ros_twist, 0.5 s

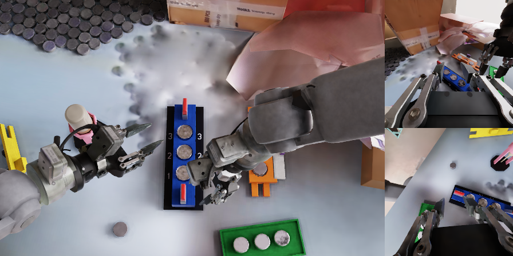R 281 0 147, -12 45 -88, 97 24 -1, 49. L 399 68 223, 38 -82 -43, -90 -43 2, 42. Camera 118 44 1002, 34 -7 -94, -20 -98 0

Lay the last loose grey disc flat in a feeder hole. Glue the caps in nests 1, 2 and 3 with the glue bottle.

right_twist: {linear: {x: -0.013, y: 0.221, z: -0.095}, angular: {x: 0.04, y: 0.02, z: 0.11}}
right_gripper: {position: 0.050}
left_twist: {linear: {x: 0.097, y: 0.258, z: -0.012}, angular: {x: -0.07, y: -0.04, z: -0.15}}
left_gripper: {position: 0.042}
